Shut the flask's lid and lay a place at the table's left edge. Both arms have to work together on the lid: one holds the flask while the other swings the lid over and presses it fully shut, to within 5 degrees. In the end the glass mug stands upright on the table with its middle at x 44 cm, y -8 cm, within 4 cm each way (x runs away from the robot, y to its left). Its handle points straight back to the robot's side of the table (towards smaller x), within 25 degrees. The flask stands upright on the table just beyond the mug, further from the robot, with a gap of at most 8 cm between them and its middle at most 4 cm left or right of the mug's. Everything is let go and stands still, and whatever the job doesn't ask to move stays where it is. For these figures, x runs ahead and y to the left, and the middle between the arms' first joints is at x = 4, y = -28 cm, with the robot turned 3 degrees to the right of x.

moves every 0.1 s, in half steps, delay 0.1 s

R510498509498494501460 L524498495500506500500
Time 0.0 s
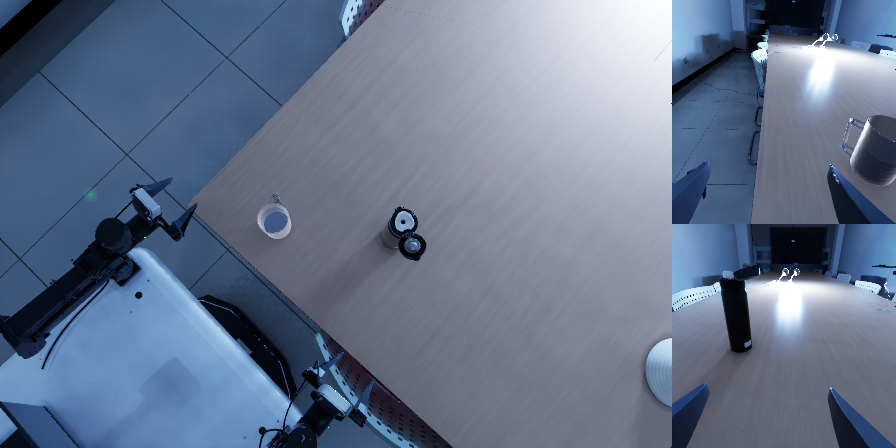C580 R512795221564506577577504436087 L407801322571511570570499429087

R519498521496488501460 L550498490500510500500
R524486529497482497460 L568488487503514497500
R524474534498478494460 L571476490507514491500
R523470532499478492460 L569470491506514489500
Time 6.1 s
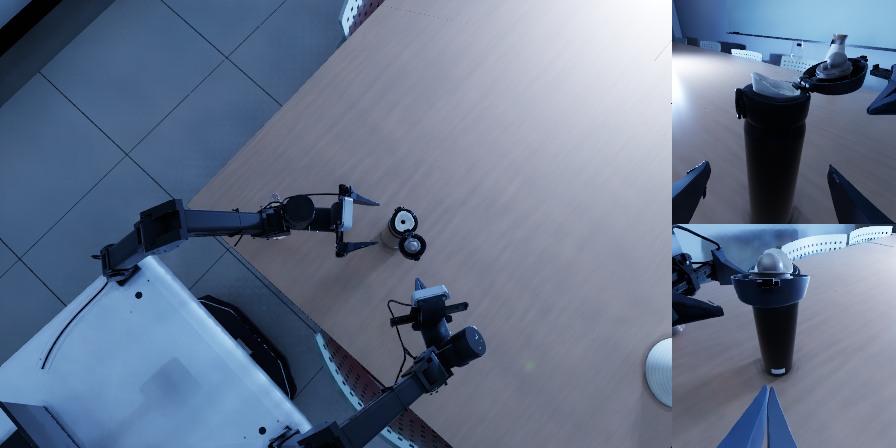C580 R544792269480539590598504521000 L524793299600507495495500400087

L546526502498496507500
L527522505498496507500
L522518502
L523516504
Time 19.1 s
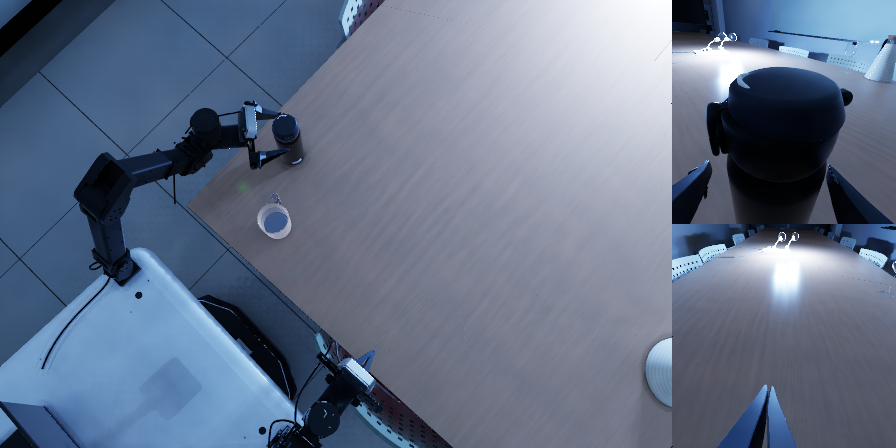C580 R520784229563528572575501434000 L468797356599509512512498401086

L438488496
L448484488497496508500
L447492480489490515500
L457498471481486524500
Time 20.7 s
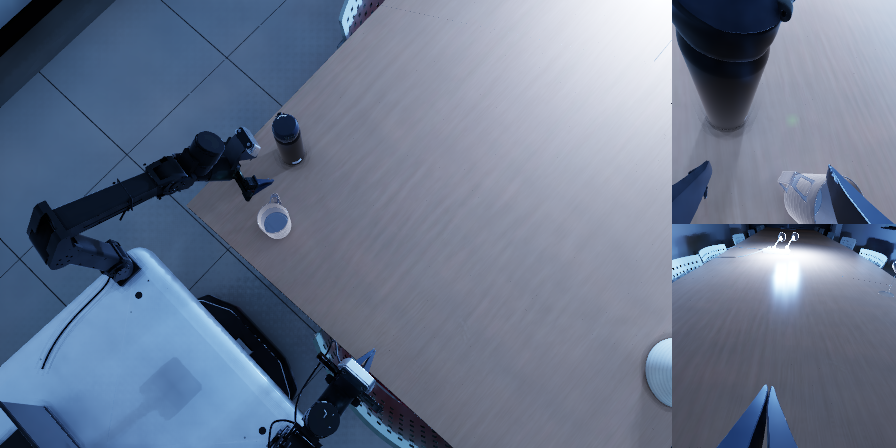C580 R520784229563528572575501434000 L455797333570569521552472420086

L496514461472480534500
L496514461472478534500
L495514459473478536500
L495514459473480536500
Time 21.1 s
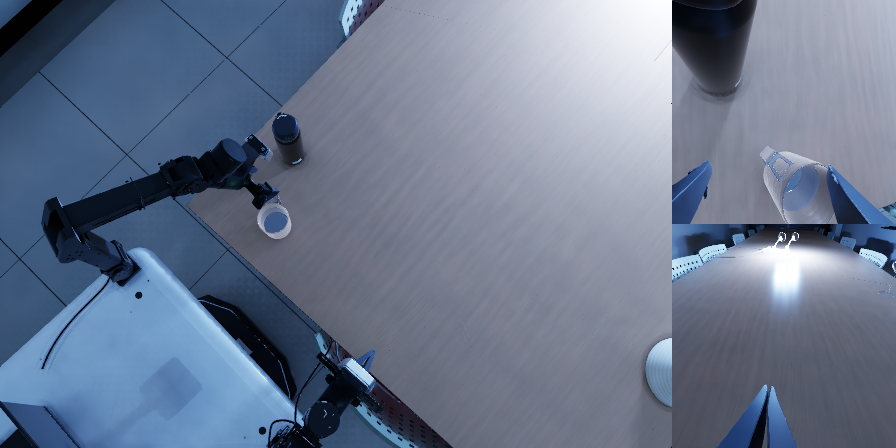C580 R520784229563528572575501434000 L457798325553583515566470431086

L492512458473480536500
L492512458473480536500
L491510459475480535500
L487510473483486524500
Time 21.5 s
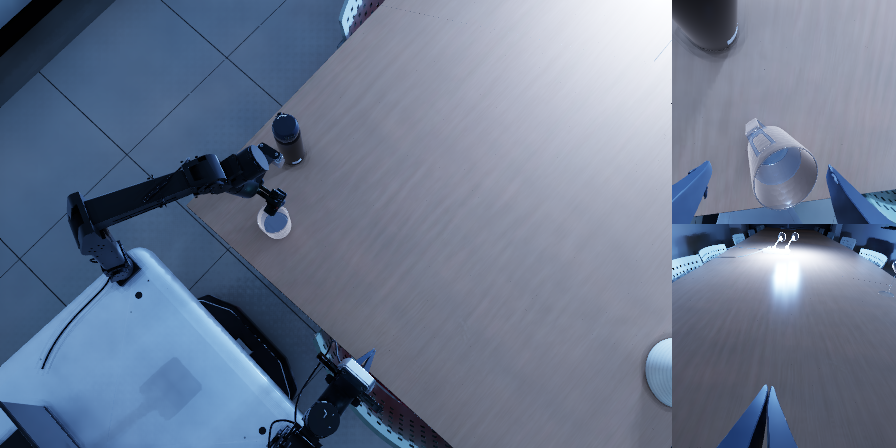C580 R520784229563528572575501434000 L459799317535594505578474444086

L486508475485488523500
L493504477485488523500
L494506472485488523500
L488504479489492517500
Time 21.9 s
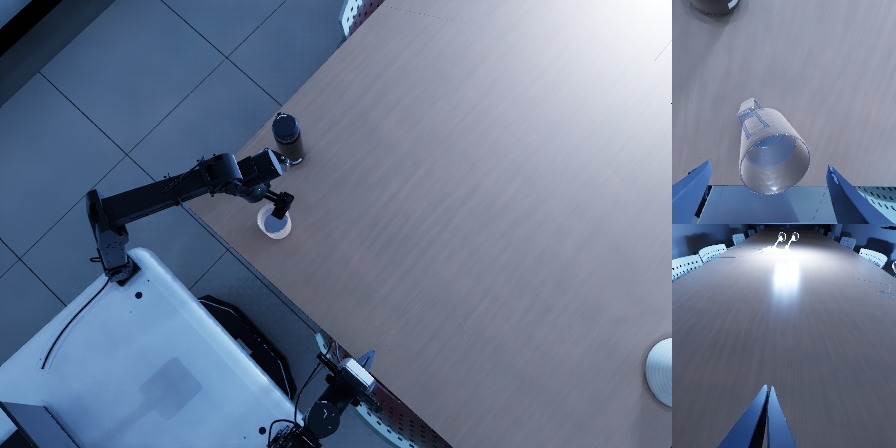C580 R520784229563528572575501434000 L459800313523597498585479452086

L487502483490494514500
L492500484490494514500
L492502479489494515500
L491502478489494517500
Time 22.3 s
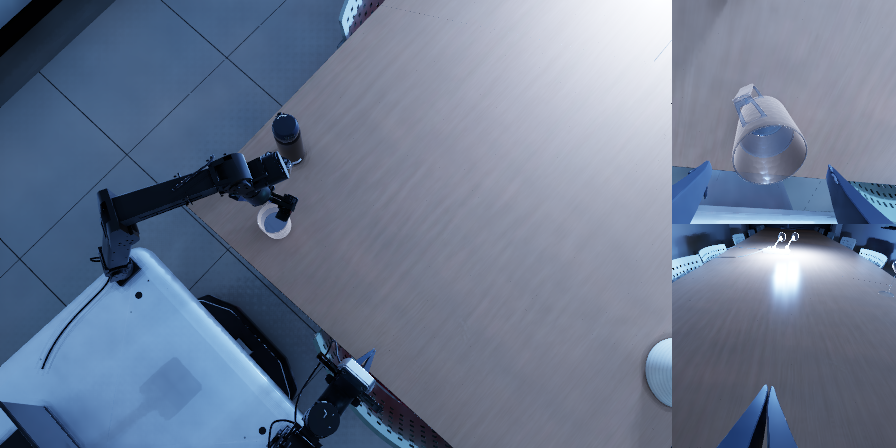C580 R520784229563528572575501434000 L460800310517598494588482457086

L490502478489494517500
L489502483492494514500
L488502490495496508500
L488500496498500505500
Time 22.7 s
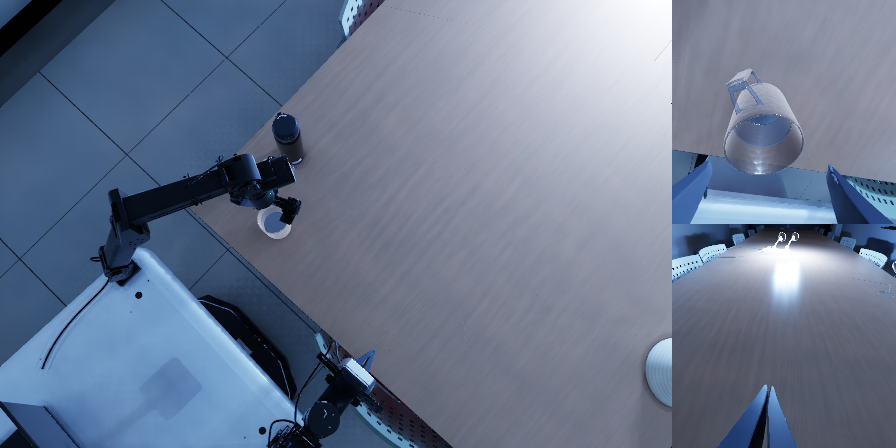C580 R520784229563528572575501434000 L460800308511599489591485461086

L489500498
L489500498
L489500498
L491500499
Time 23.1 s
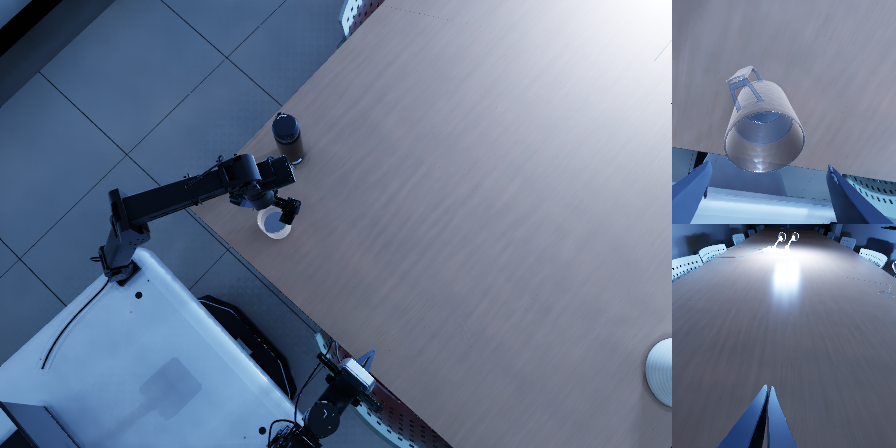C580 R520784229563528572575501434000 L460800307510599488591486461086

L496500500
hold
hold
hold
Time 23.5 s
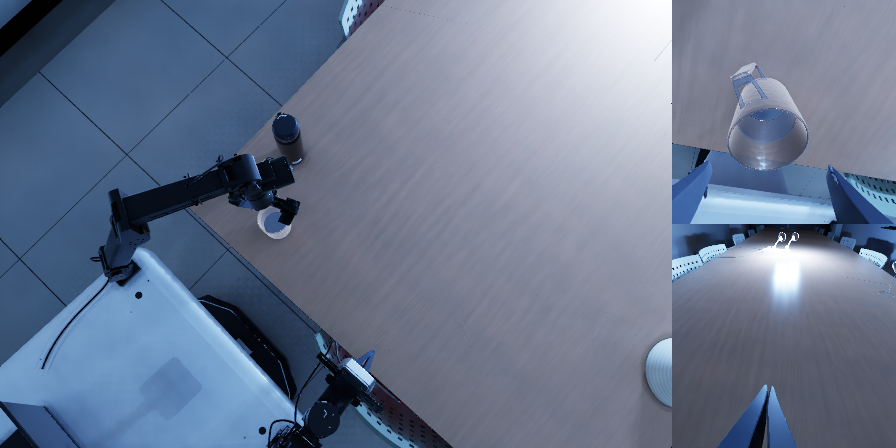C580 R520784229563528572575501434000 L459800307509599488591487461086

hold
L506514504498500511500
L511528506495500521500
L501546502492498529500
L490548495491498531500
L492526495495500519500
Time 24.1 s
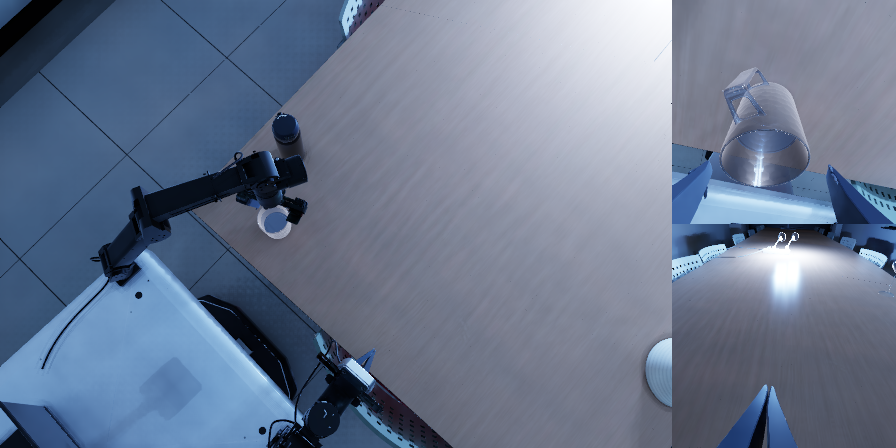C580 R520784229563528572575501434000 L461806308498599485592496461086

L492524495498500511500
L495524493
L498528494500500504500
L503514497
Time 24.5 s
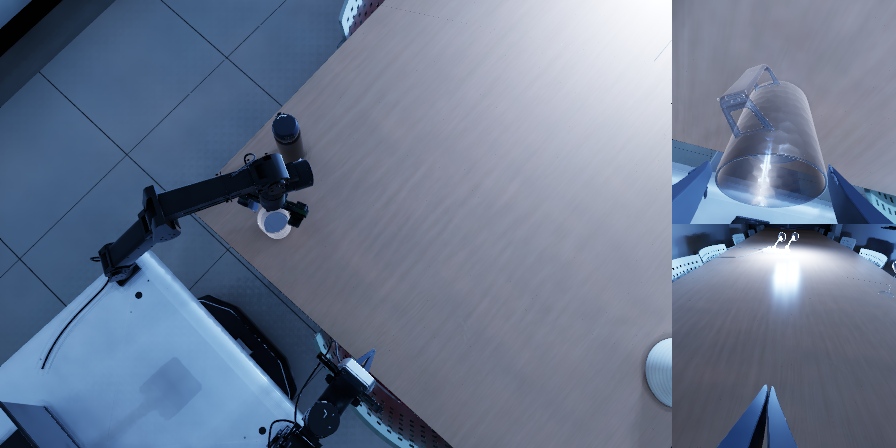C580 R520784229563528572575501434000 L459812307489598482592503461086

L501510497
L499514496
L501512497
L501510497
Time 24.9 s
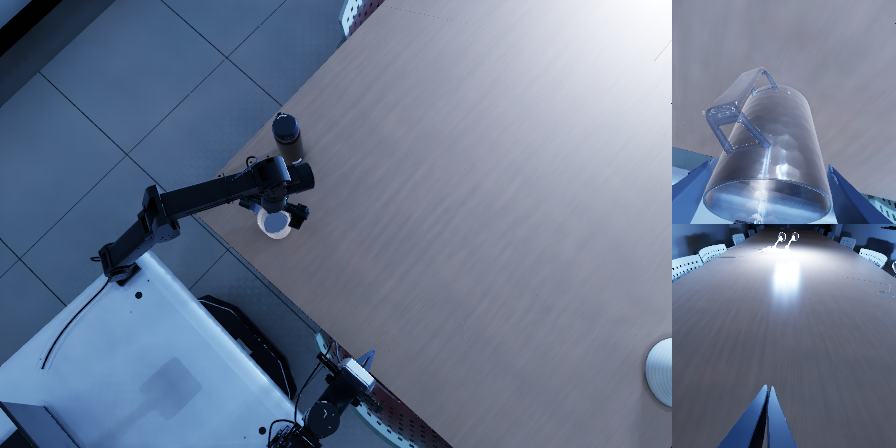C580 R520784229563528572575501434000 L459815306489598482592504461086

L501510497
L501510497
L501504497
hold
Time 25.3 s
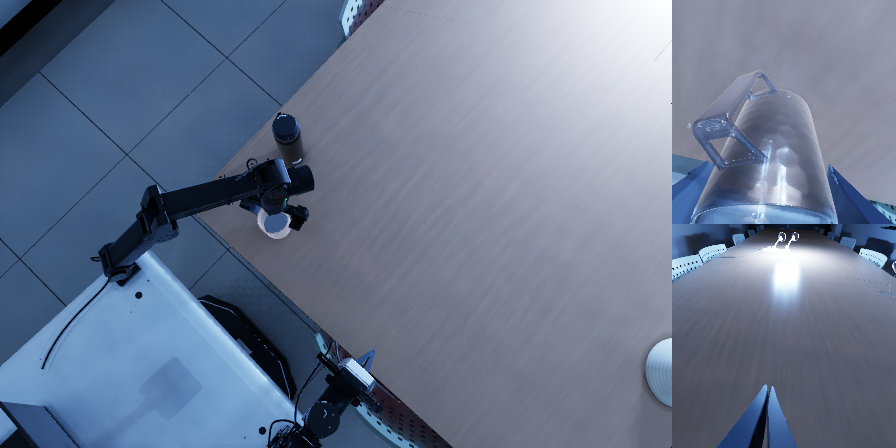C580 R520784229563528572575501434000 L459818306489598482592503461086

L502496499
L502496499
L500496500
L500496500
hold
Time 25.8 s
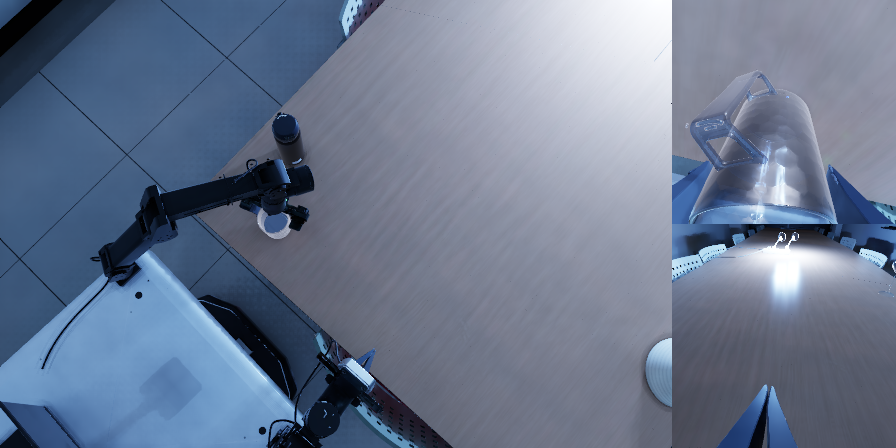C580 R520784229563528572575501434000 L459817306489598482592503461086

hold
hold
L500500500500500500476
L500500500500500500476
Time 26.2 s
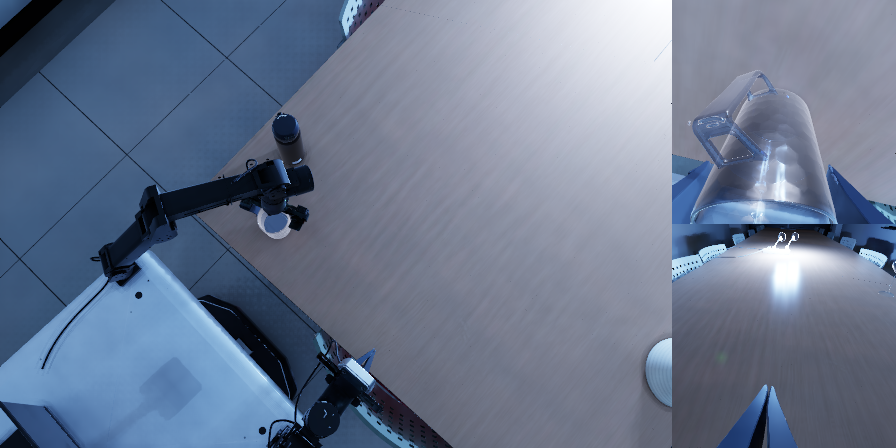C580 R520784229563528572575501434000 L459817306490598483592503461081

L500500500500500500486
L500500500500500500488
L500500500500500500488
L500500500500500500488
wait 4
L499488503500488500490
L498474505500478500490
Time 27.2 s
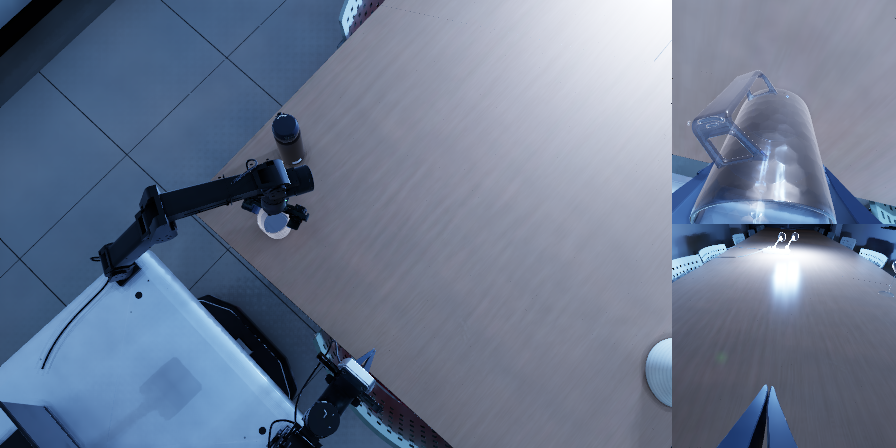C580 R520784229563528572575501434000 L459817306490598483592503462075

L495472508500466500490
L493472509500460500490
L491480510497454499490
L494484511497454499490
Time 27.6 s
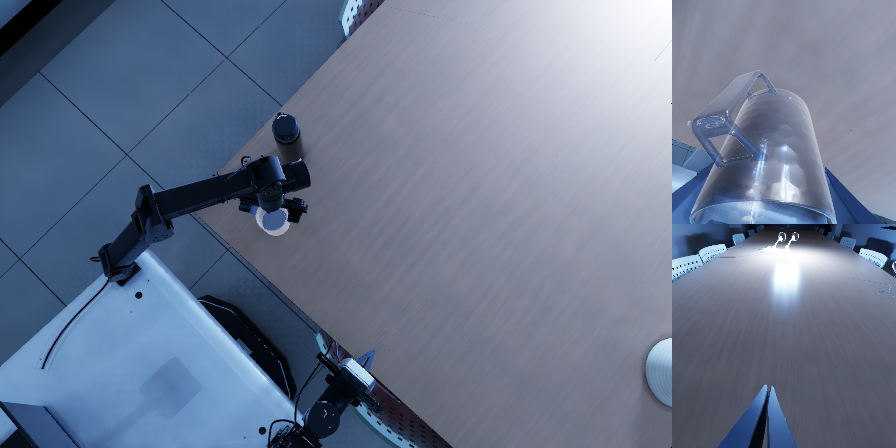C580 R520784229563528572575501434000 L458814308492598483598505481075

L495486510497454497490
L496486512497452497490
L495488510497452497490
L498490511496454495490
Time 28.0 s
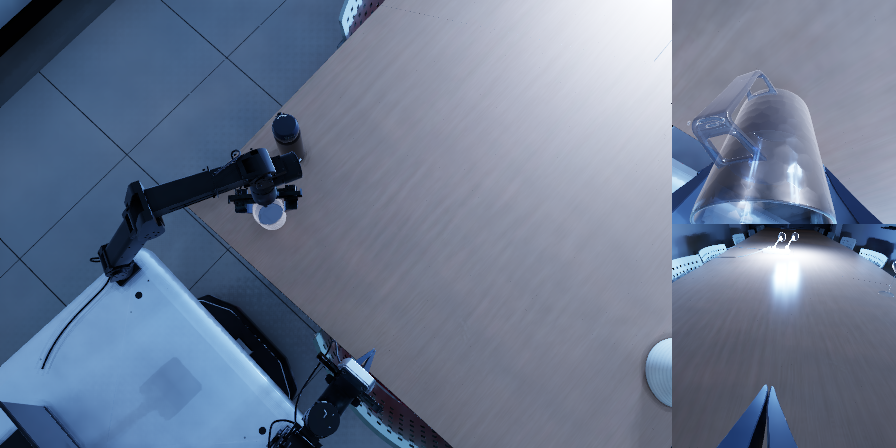C580 R520784229563528572575501434000 L456813311497598482599505510075

L496492512496454495490
L498492511496454495490
L498490511499454496490
L498492511499454496490
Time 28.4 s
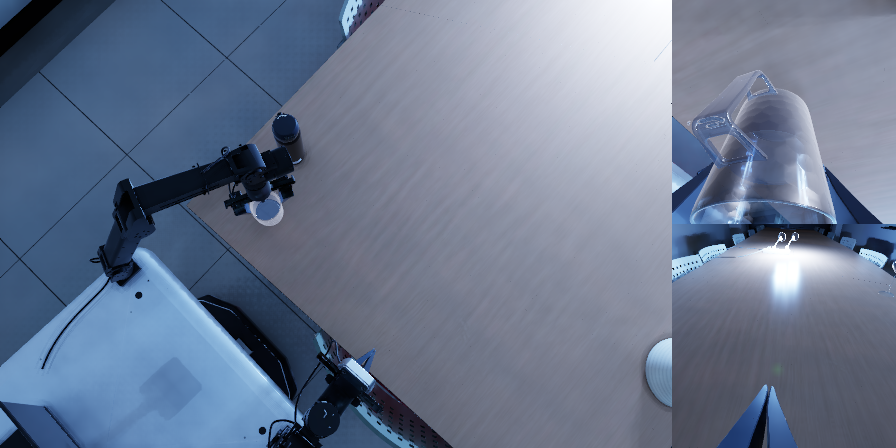C580 R520784229563528572575501434000 L455813314502598482593505537075

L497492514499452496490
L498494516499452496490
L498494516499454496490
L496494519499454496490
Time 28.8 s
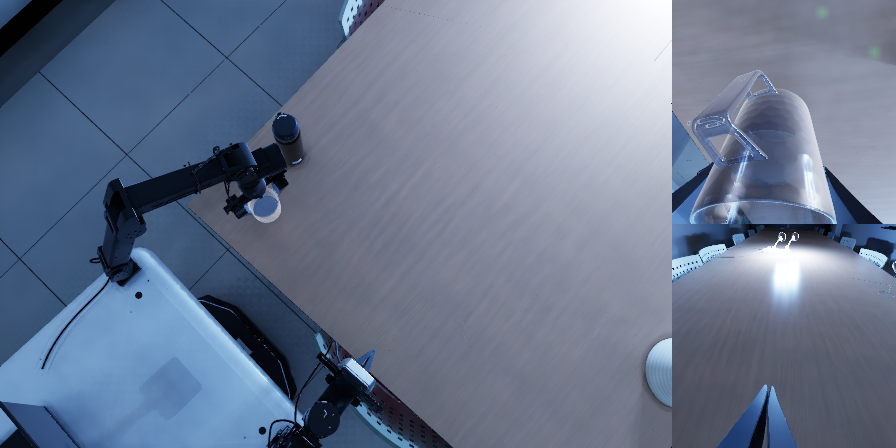C580 R520784229563528572575501434000 L453812316507598484579504561075

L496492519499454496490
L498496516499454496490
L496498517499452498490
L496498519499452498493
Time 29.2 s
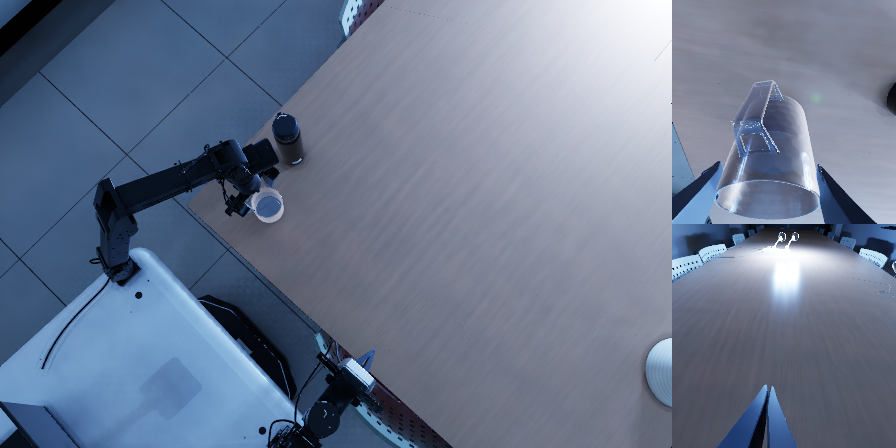C580 R520784229563528572575501434000 L452812320511599487558504581067

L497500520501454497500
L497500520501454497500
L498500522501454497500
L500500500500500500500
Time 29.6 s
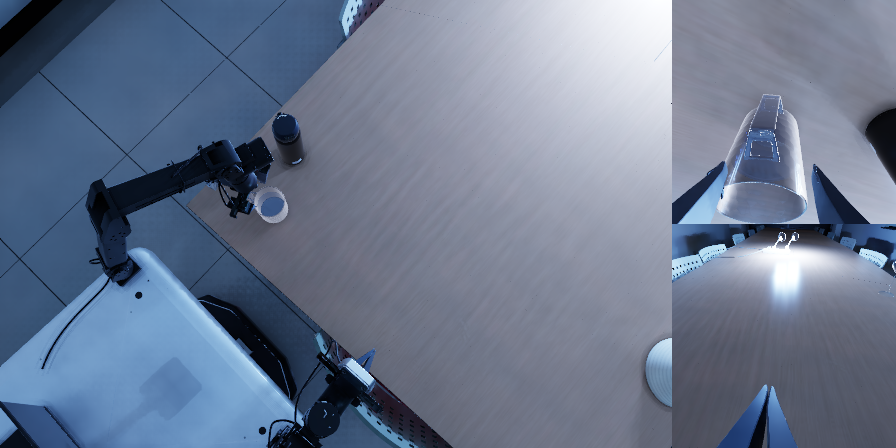C580 R520784229563528572575501434000 L450811322514599491534503594063

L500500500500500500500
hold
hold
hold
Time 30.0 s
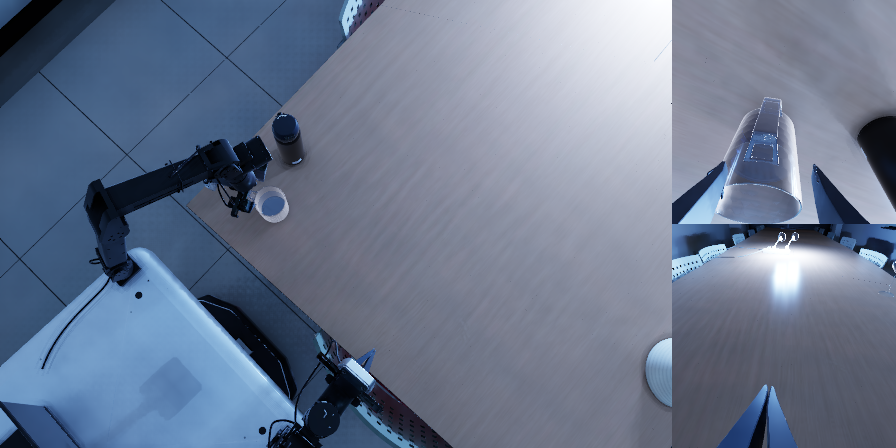C580 R520784229563528572575501434000 L450811323515599492531503595063

hold
L499500496500502500524
L499498492500504500524
L499496492500512500514
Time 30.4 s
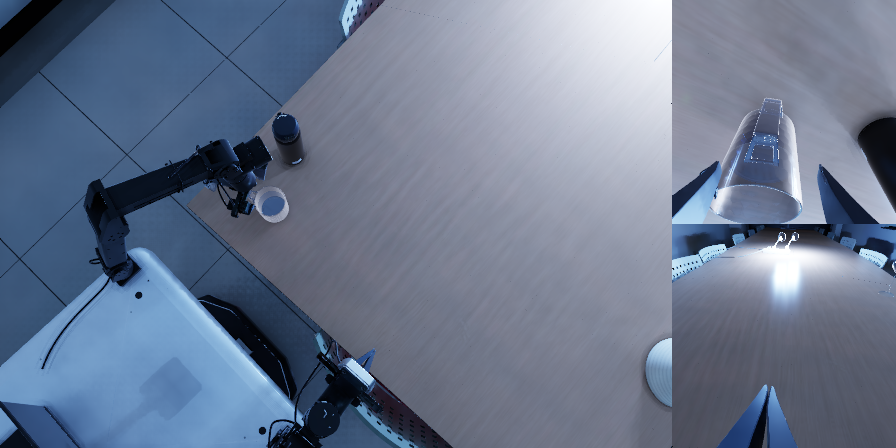C580 R520784229563528572575501434000 L450811323515599492530503595078

L501496491500522500500
L510500492499532498500
L521504494497538499500
L530514489497542499500
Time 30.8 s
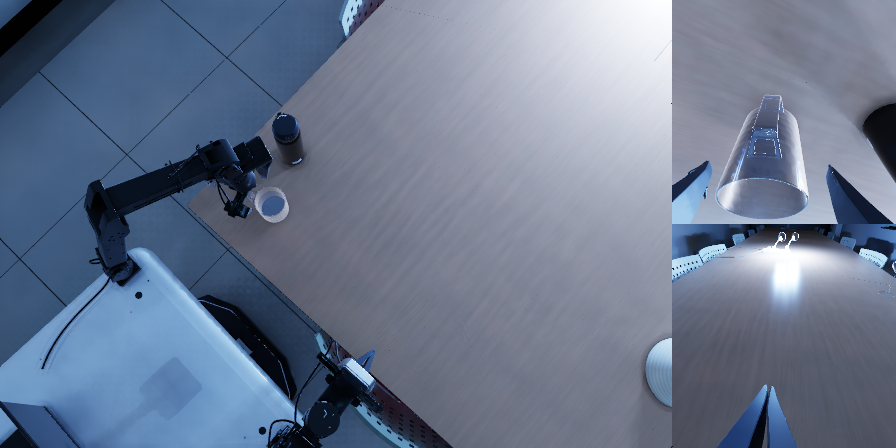C580 R520784229563528572575501434000 L451810322514599491542502591086

L528516483498542501500
L520512484498530501500
L514512486496524501500
L512514487496522501500
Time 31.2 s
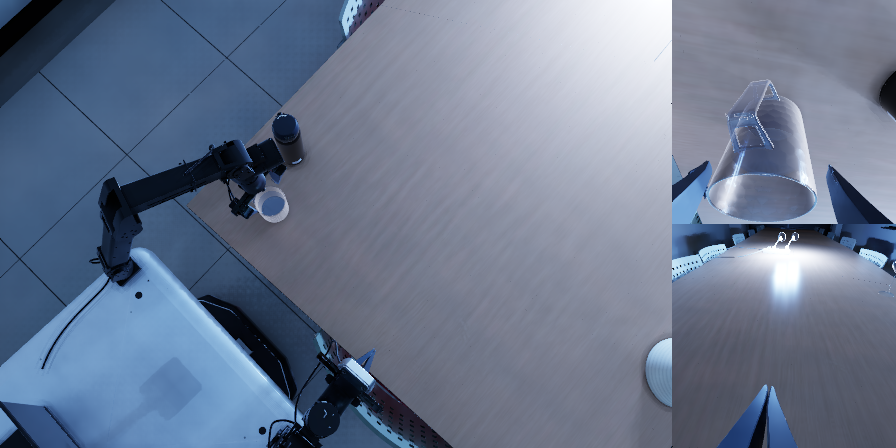C580 R520784229563528572575501434000 L455813320512598488560502580086

L514516486498522501500
L512512487498520501500
L509512490497514499500
L507516491497510499500
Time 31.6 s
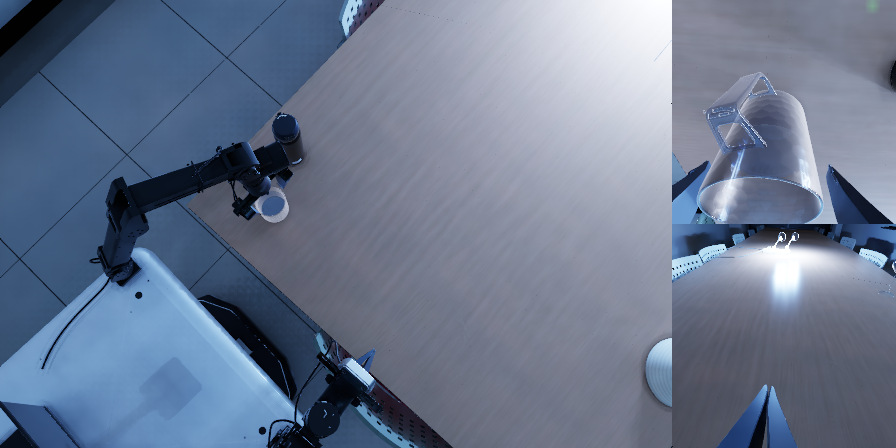C580 R520784229563528572575501434000 L457815318511598486569503573086

L507518491498508501500
L505516492498506501500
L502510495
L501506497
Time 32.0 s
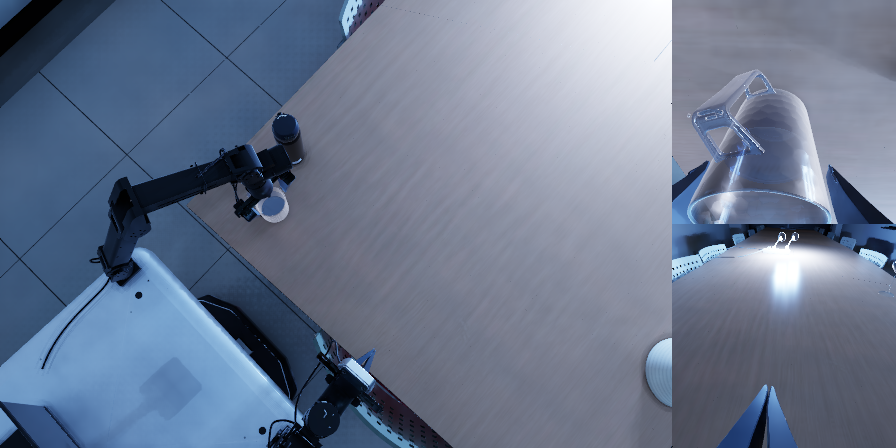C580 R520784229563528572575501434000 L458817317510598485571503570086

L501504497
L501504497
L501504497
L501504497
hold
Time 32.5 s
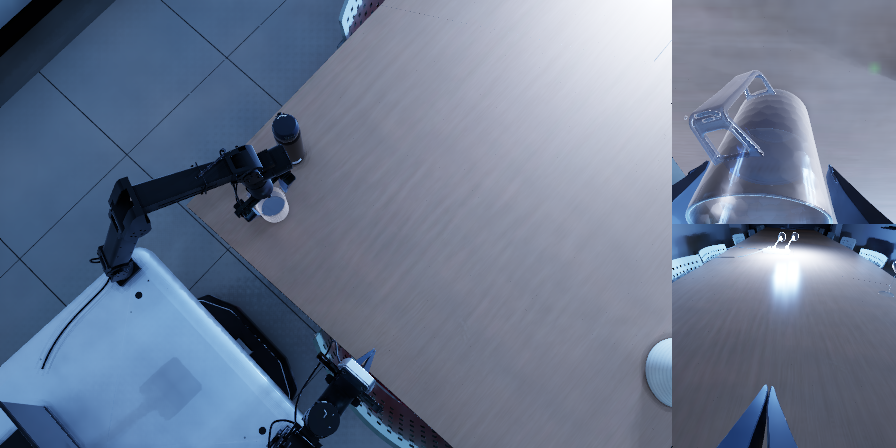C580 R520784229563528572575501434000 L458817317510598485572503570086

hold
hold
L500500500500500500476
L500500500500500500476
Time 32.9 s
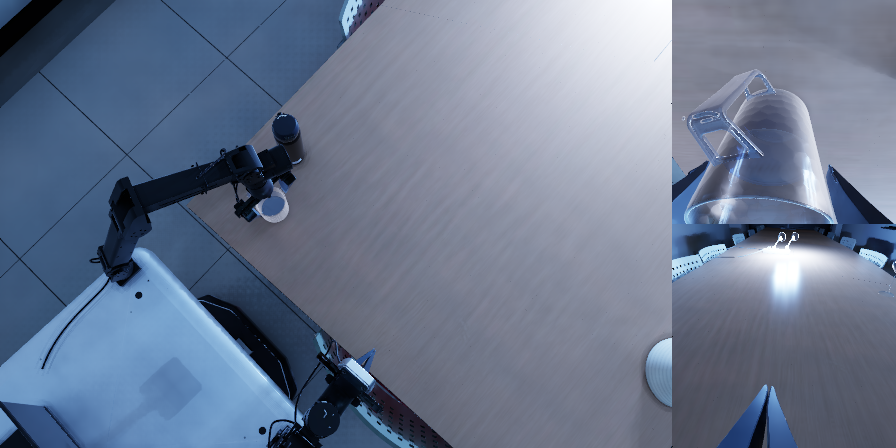C580 R520784229563528572575501434000 L458817317510598485572504569081

L500500500500500500485
L501500502500500500488
L500500500500500500487
L500500500500500500487
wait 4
L499486503500488500490
L497472503500478500490
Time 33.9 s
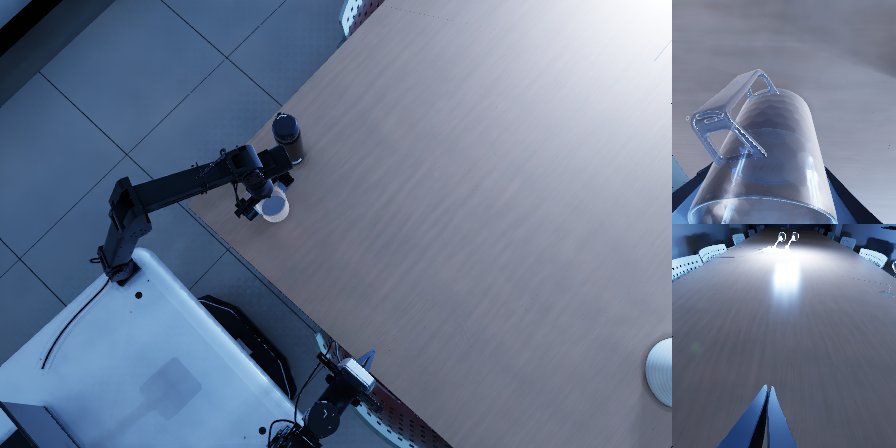C580 R520784229563528572575501434000 L458817317510598484572504570075

L491466505500466500490
L488462509501458497490
L481468512501454497490
L479478512502452499490
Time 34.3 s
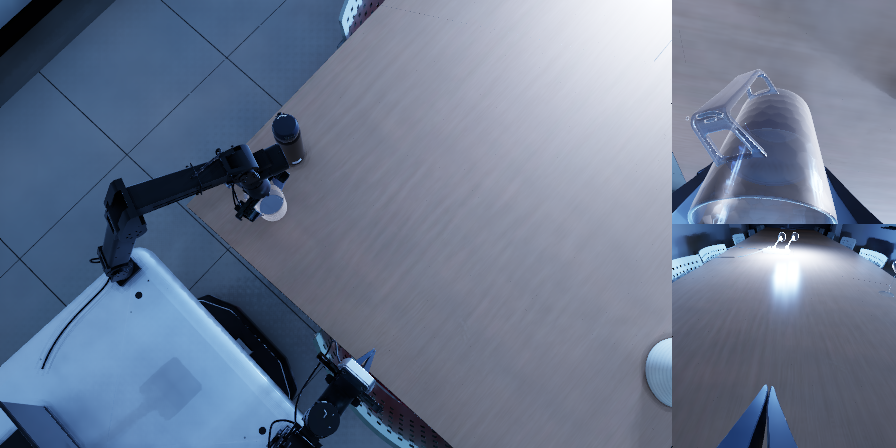C580 R520784229563528572575501434000 L457814317512598486557505582075

L479486517502452499490
L479486519503452497490
L482486520503452497490
L483486522503452497490
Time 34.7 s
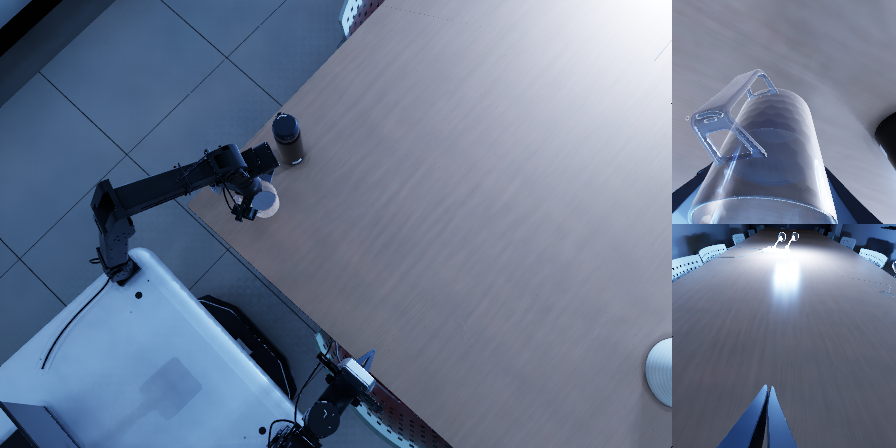C580 R520784229563528572575501434000 L452814320513599491532505595075

L485488523503452497490
L484488525503454497490
L487488528503454497490
L489488528503452497490
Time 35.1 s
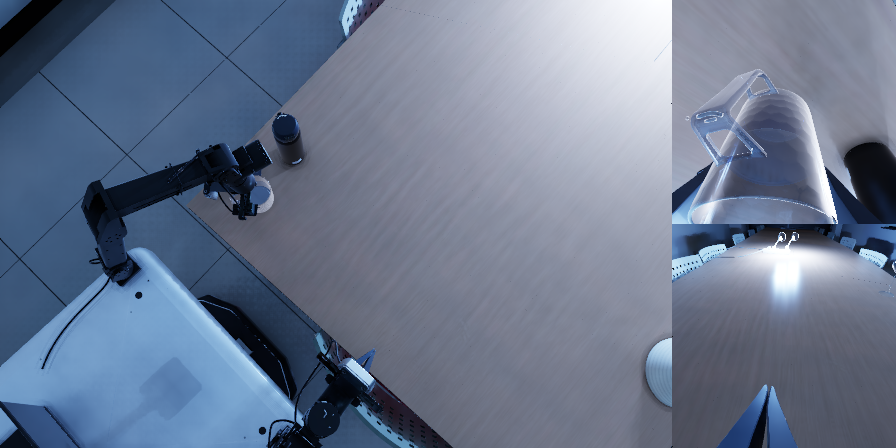C580 R520784229563528572575501434000 L449814324515599496505503600075

L492490529503452497490
L492490529503452497490
L494494528503454497490
L493496526503454497490
